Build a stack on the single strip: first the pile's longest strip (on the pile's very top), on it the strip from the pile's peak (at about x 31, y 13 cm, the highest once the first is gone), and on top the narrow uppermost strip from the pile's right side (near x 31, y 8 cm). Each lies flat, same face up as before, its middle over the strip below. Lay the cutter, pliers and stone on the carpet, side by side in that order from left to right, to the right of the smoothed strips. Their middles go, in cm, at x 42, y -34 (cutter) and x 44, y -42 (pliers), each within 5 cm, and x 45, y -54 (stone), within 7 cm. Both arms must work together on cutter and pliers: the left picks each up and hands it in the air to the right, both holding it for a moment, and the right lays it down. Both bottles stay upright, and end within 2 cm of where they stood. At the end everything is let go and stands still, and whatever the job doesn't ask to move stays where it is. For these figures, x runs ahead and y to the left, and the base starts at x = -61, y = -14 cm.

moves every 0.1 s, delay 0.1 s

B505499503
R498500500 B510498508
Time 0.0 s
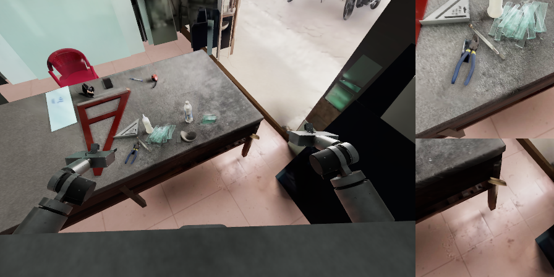C556 R604665368500567574600501499078e612631251 L386682354495566575600502505078e387634233 E500556

R498500499 B515498512
B518497514
B519497516
B519496517
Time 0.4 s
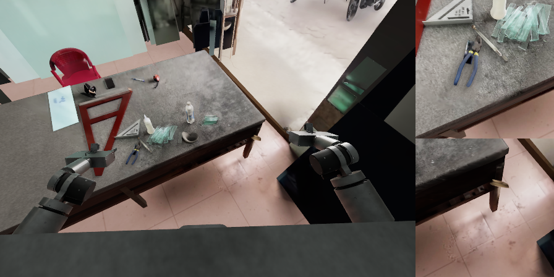C556 R600664372499567574600501501078e610630255 L382682355494566575600502506078e385633234 E500556

B519496517
B520496517
B520496517
B520496517
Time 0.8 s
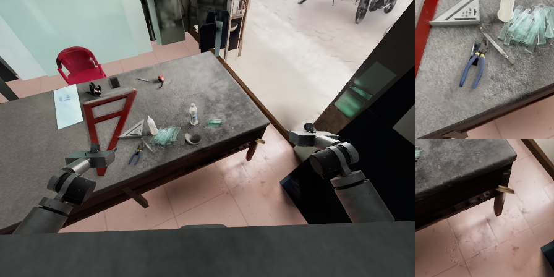C556 R605663373499567574600501500078e614630255 L387681357495566575600502505078e389632236 E500556

B520496517
B519496517
B519496517
B519496517
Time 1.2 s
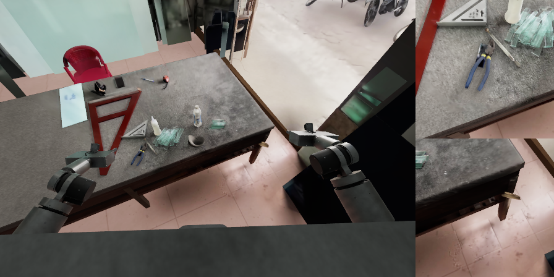C557 R605664370499567574600501500078e614631253 L387682355495566575600502505078e389634234 E500556

B519496517
B519496517
B519496517
B519496517
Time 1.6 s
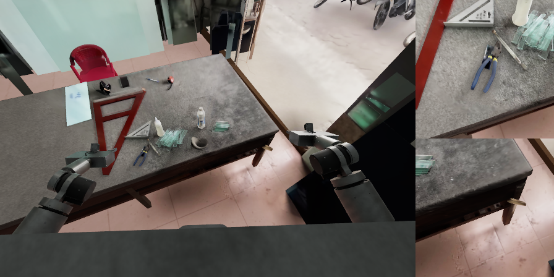C556 R602663367500567574600501500078e611630250 L385681352495566575600502505078e386632231 E500556

B520495517
B520495518
B520495518
B519496517
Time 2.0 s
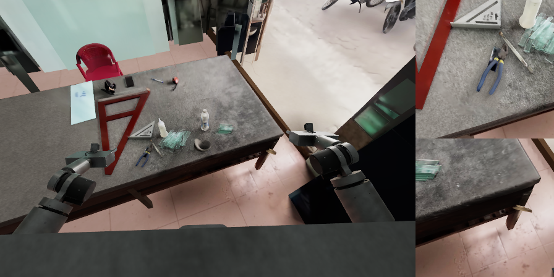C556 R602664372499567574600501500078e612631255 L385682356495566575600502505078e386633236 E500556

B519496517
B519496517
B519496517
B519496517
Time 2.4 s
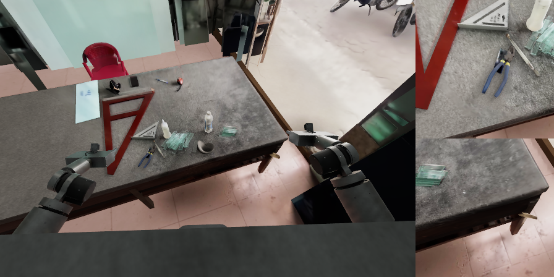C556 R602664370500567574600501500078e611630253 L384682355495566575600502505078e385633235 E500556

B519496517
B519497517
B520497517
B520497517
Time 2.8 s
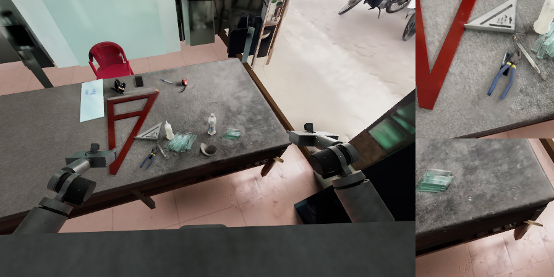C556 R605662371499567574600501500078e614628254 L387679356495566575600502505078e388631236 E500556

B520497517
B520498517
B519498517
B519499517
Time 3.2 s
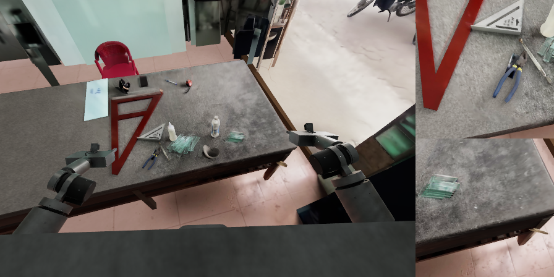C557 R605666367500567574600501500078e614633250 L388684352495566575600502505078e389635231 E500556

B520499517
B520499517
B520499517
B520499517
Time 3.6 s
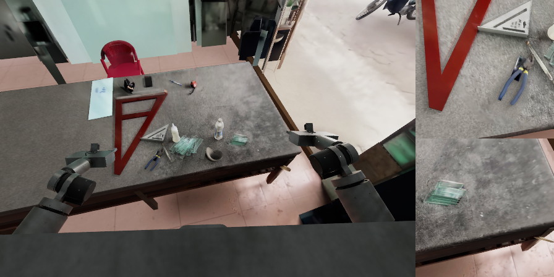C557 R603665370500567574600501500078e612632253 L385683355495566575600502505078e386634234 E500556

B520499517
B520499517
B520499518
B520499517
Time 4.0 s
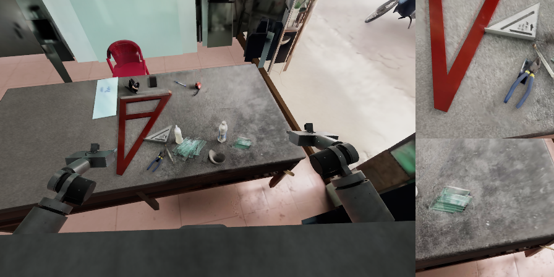C556 R604660374499567574600501501078e615626257 L387678356494566575600502506078e390629235 E500556

B520499517
B520499517
B520499517
B520499518
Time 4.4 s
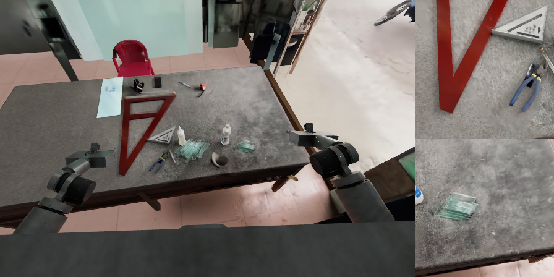C556 R604664372499567574600501500078e613631255 L386682355495566575600502506078e388633235 E500556

B520499517
B520499517
B520499517
B520499517
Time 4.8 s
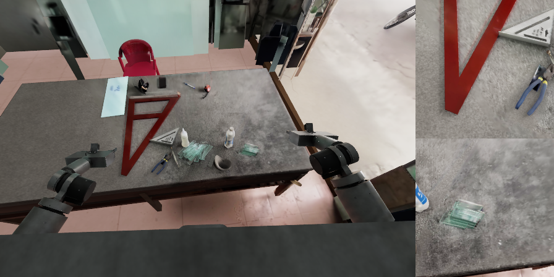C557 R602665369500567574600501499078e611631252 L384683355495566575600502505078e385634234 E500556

B520499517
B520499517
B520499517
B520499517
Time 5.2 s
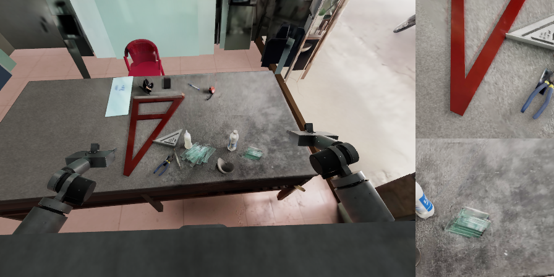C556 R603660370501567574600501498078e610627253 L385678358496566575600502504078e385629237 E500556

B520499518
B520499517
B520498517
B520498517
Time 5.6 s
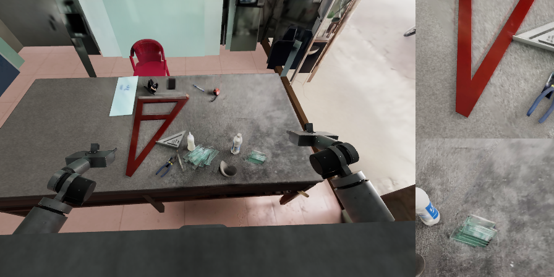C556 R603664370499567574600501500078e612631253 L385682354495566575600502505078e387633234 E500556

B520498517
B520499517
B520499518
B520499518
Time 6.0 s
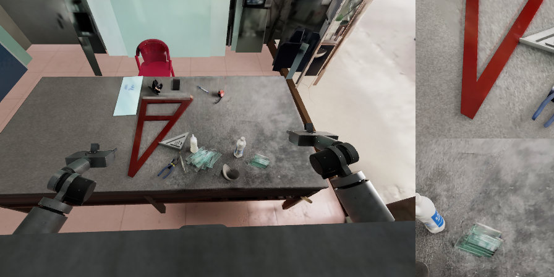C557 R602669370500567574600501500078e610635253 L384687356495566575600502505078e385638235 E500556

B520499517
B520499517
B520499517
B521498517
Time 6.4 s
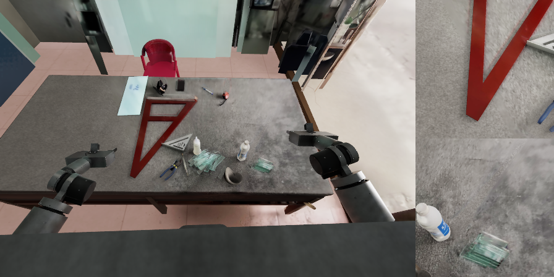C556 R605666374500567574600501500078e614633257 L387684359495566575600502505078e389636239 E500556

B521498517
B521498517
B520498517
B520499517
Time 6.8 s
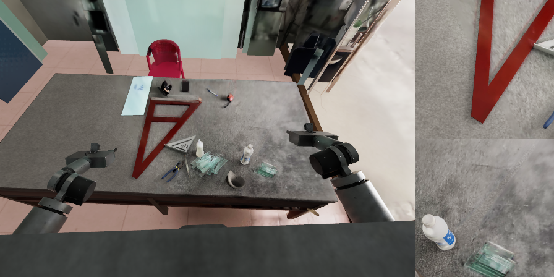C556 R604664371500567574600501499078e612630254 L386682358496566575600502504078e386633237 E500556

B520499517
B520499517
B520499518
B520498517
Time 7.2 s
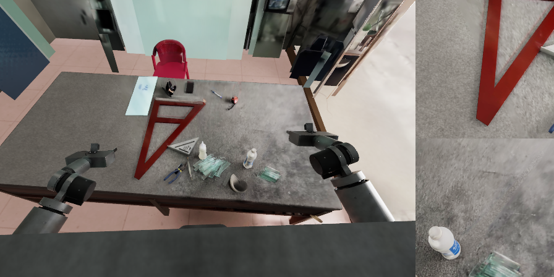C557 R600663369500567574600501500078e608630252 L382681354495566575600502505078e383632234 E500556

B520498517
B520498517
B520498517
B521499517
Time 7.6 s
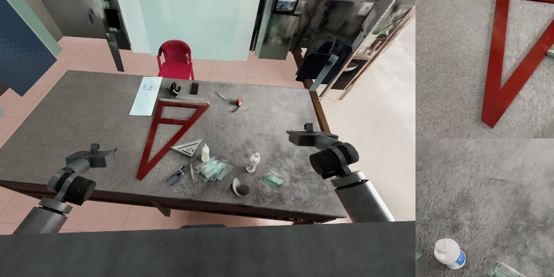C556 R604663369500567574600501500078e613629252 L386681355495566575600502505078e387632234 E500556

B521499517
B521499517
B520499517
B520498517
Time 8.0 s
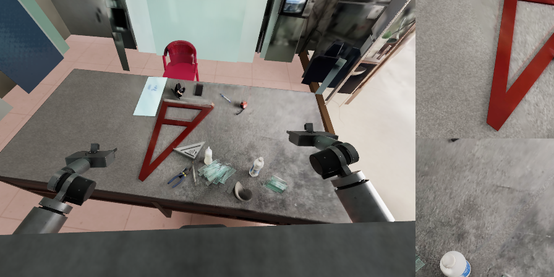C557 R601665370499567574600501500078e611631253 L384683355495566575600502505078e385634234 E500556

B520498517
B520498518
B516499513
B511500508
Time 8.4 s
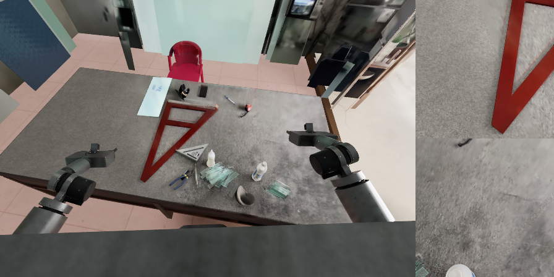C556 R602664371499567574600501501078e612630253 L385682354494566575600502506078e387633233 E500556

B506500504
hold
hold
hold
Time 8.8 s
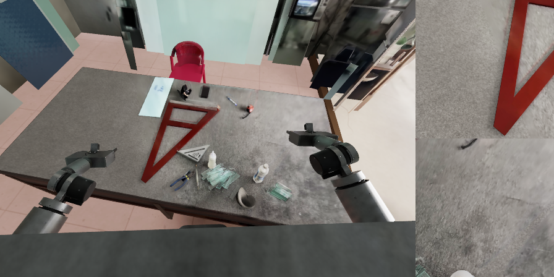C556 R602661369500567574600501499078e610627252 L384679355495566575600502505078e385630235 E500556

hold
R499500498499503501500 L499498499
R497500495499505503500 L497497498499500500500
R494501491498510506500e497500498 L496496496497500500500
R493502486497514508500e490501498 L495494496497500500500
R492502482496518509500 L492492495496500500500
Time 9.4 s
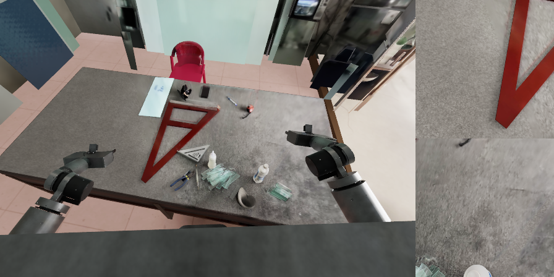C556 R600661366504569572599508487078e607628252 L383678354495569573600502504078e383630235 E500556

R488503478494522512500 L491490493495500500500
R486503476494523513500 L490488492495500500500
R486503476495525514500e478498501 L489487491494500499500
R486503476494525514500e485497503 L487485489492500499500
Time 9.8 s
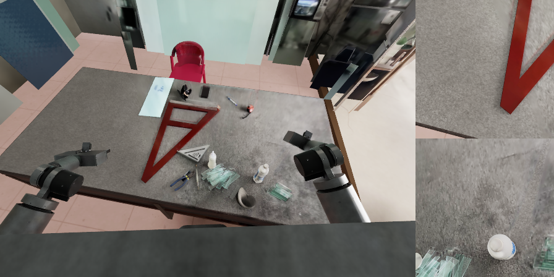C556 R596663356514577563585524453078e594628250 L379674350496574567600502504078e377628237 E500556

R488503475494524512500 L485483489492500500500
R486503475495524513500 L484482488492500500500
R486503475494524514500e485496505 L482481486490500500500
R486503476494525514500e492496507 L482480486490500500500
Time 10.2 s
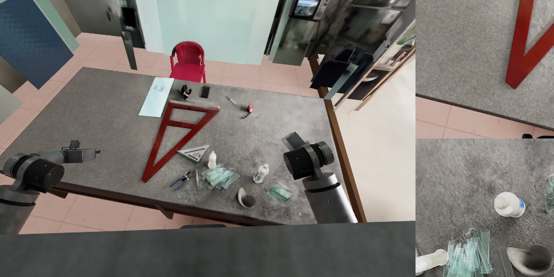C556 R590665344518586548554532422078e584627250 L373667345497582557600501504078e369625241 E500556

R488503476494524513500 L482479487491500500500
R486502475494524514500 L482479486491500500500
R485502476494525514500 L482479487490500499500
R486503476494524513500e502500503 L483481488491500499500
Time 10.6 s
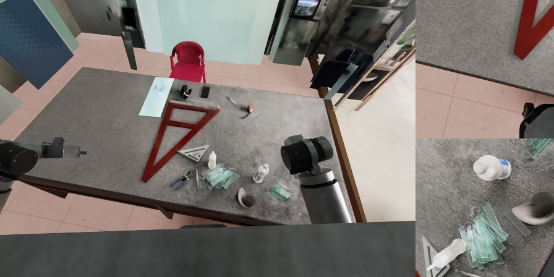C556 R585666333515593532512531406078e579625252 L365658338498590544600501504078e360620248 E500556

R487503475494524513500e505501501 L485482488492500500500e493490516
R487503475494524514500 L487484489493500500500e495491515
R486502476495524514500 L488485491494500499500
R486502477495524513500 L489487492494500500500
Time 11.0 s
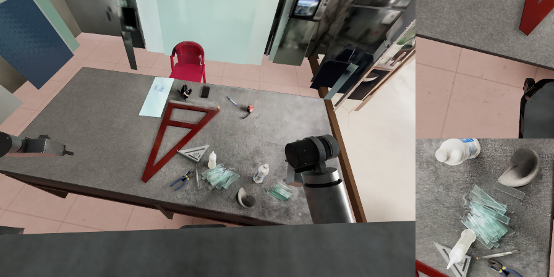C556 R580667323505598520469520407078e578625252 L359650333499594533600500504078e356615255 E500556

R487503477494523513500 L491489493495500500500
R489503480495518511500 L493491495496500500500
R491502484497515509500 L494493496497500500500
R494501489498511506500 L495495497e487490501
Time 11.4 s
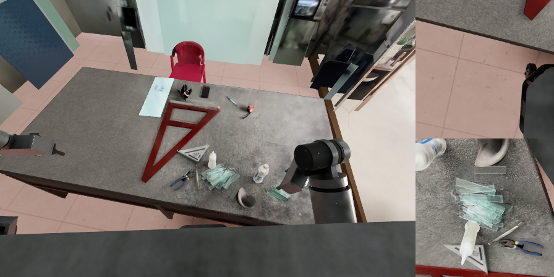C556 R575668314493599512439505421078e578625250 L356646330499597526600500503078e352611259 E500556

R497501493498506503500e510503497 L497496498498500500500e486489500
R498500497499503502500e510503499 L498498498
hold
hold
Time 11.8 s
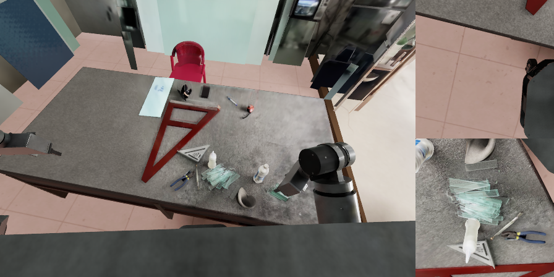C556 R573668311489599511431500427078e580627248 L355645329499597524600500503078e349609259 E500556

hold
R500507500e500507500 L500507500e500507500
R500514500e500514500 L500514500e500514500
R500518499e500518500 L500517500e500518500
R500518500e500518500 L500517500e500518500
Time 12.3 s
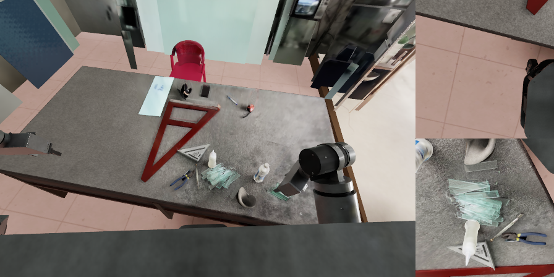C556 R579668311489599511431500428078e585626248 L360645330500597524600500503078e354609260 E500556

R500518500e500517500 L500518500e500518500
R500517500e500517500 L500518500e500517499
R500517500e500517501 L500517501e500517500
R500518500e500518500 L500517501e500518500
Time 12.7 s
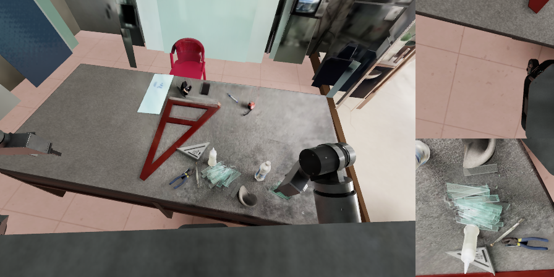C556 R575670311489599511431500427078e582628247 L357646329499597524600500503078e350610259 E500556

R500518500e500518500 L500518500e500518499
R500517500e500517500 L500518500e500518499
R500517500e500517501 L500518500e500518500
R500518500e500518500 L500517500e500518500
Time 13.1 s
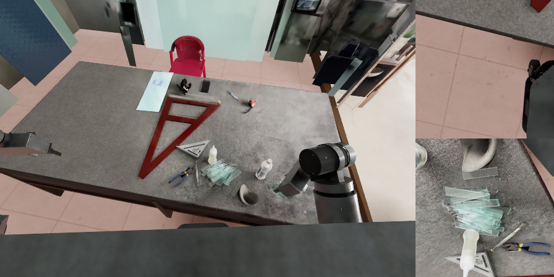C556 R573675308489599511431500427078e580633245 L354651327499597524600500503078e348615257 E500556

R500518500e500518500 L500517500e500518500
R500518500e500517500 L500518500e500518500
R500518500e500517500 L500518500e500518499
R500517500e500517501 L500517500e500518500
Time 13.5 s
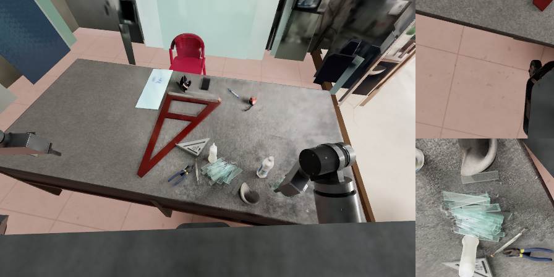C556 R576673313488599511432500427078e583631250 L357649329499597524600500504078e351613259 E500556

R500517500e500518501 L500517500e500518500
R500518500e500518500 L500518501e500518500
R500518500e500517500 L500518501e500518500
R500518500e500517501 L500518500e500518499
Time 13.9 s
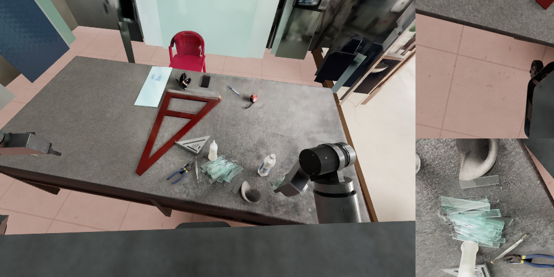C558 R576675308489599511431500428078e583633244 L357652327500597524600500502078e351616257 E500556

R500518500e500517500 L500517500e500518499
R500518500e500517501 L500517500e500518499
R500517500e500518501 L500518500e500518499
R500517500e500518501 L500518500e500518499
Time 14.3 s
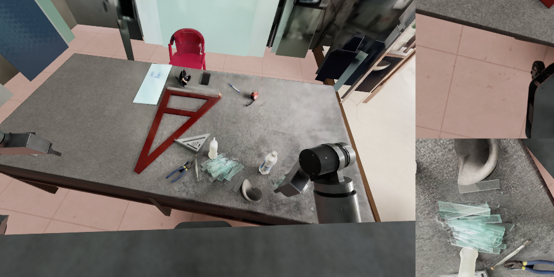C556 R575671311489599511432500427078e582629248 L356648329499597524600500503078e350611259 E500556

R500518500e500517501 L500517500e500518499
R500518500e500517500 L500517500e500518500
R500517500e500517501 L500518500e500518499
R500517500e501518501 L500518500e500518499
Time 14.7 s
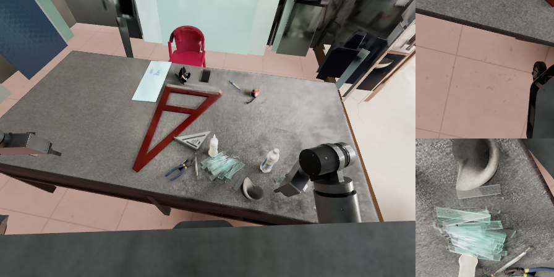C556 R576672313489599511432500427078e583630250 L357648331499597524600500503078e351612261 E500556

R500518500e500518501 L500518500e500518500
R500518500e500517500 L500518500e500518500
R500518500e500517500 L500517500e500517500
R500518500e500517501 L500517501e500517500
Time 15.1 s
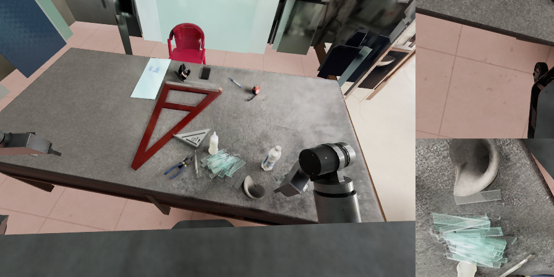C556 R580671309488599511432500426078e588629246 L361647325499597524600500504078e356611255 E500556

R500517500e500518501 L500518501e500518500
R500517500e500517501 L500518500e500518499
R500518501e500517500 L500517500e500518499
R500518501e500517501 L500517500e500518500
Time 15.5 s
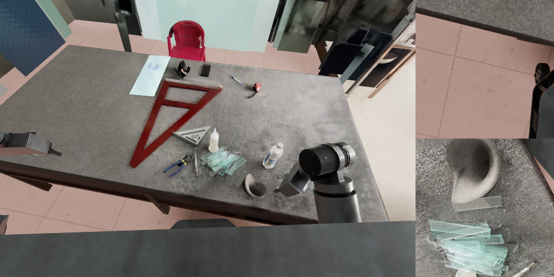C556 R575675314488599511432500427078e583633251 L356651332499597524600500504078e351615261 E500556

R500518500e500518500 L500518500e500518499
R500518500e500518500 L500518500e500518499
R500517500e500518500 L500517500e500518500
R500517500e500518500 L500517500e500518500
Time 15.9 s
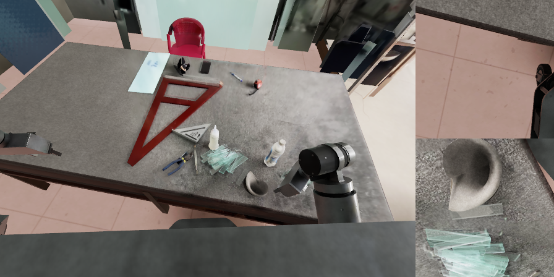C556 R572671314488599511432500427078e579629250 L353648331499597524600500504078e347612261 E500556

R500518500e500518500 L499518500e500518499
R500518500e500518500 L500518500e500518499
R500518500e500517500 L500517500e500517500
R500518500e500517500 L500517500e500517500
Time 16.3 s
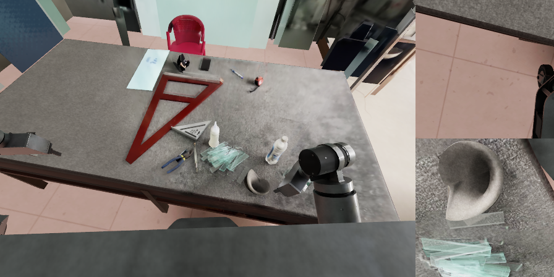C556 R573673311488599511432500427078e581630248 L355649328499597524600500504078e349613258 E500556

R500511500e500512500 L500512501e500512500
R500505500e500506501 L500506501e500506500
R500503500e500504501 L500502500e500503500
R500503500e500504501 L500503500e499504500
